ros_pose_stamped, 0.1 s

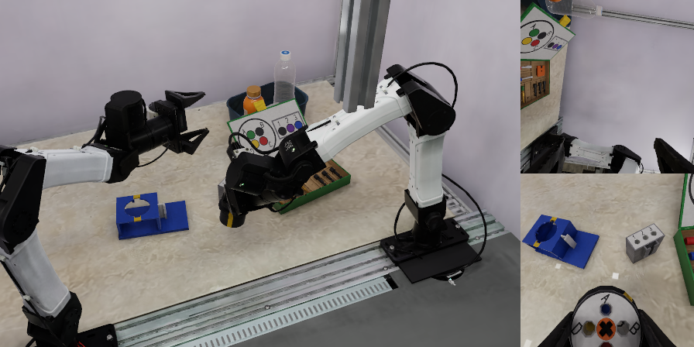R 165 -7 131, 69 28 -67, 22 -96 -19, 56. L 282 24 285, 37 -93 -7, 16 -1 99, 79. Camera -643 245 909, 72 -27 -64, -36 -93 -1
right_pose: {position: {x: 0.1652, y: -0.0073, z: 0.1311}, orientation: {x: -0.912, y: -0.064, z: -0.385, w: 0.129}}
right_gripper: {position: 0.0561}
left_pose: {position: {x: 0.2820, y: 0.0238, z: 0.2846}, orientation: {x: 0.705, y: 0.191, z: 0.080, w: 0.678}}
left_gripper: {position: 0.0788}

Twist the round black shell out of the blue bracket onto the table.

right_pose: {position: {x: 0.1595, y: -0.0016, z: 0.0962}, orientation: {x: -0.914, y: -0.114, z: -0.385, w: 0.058}}
right_gripper: {position: 0.0149}
left_gripper: {position: 0.0797}
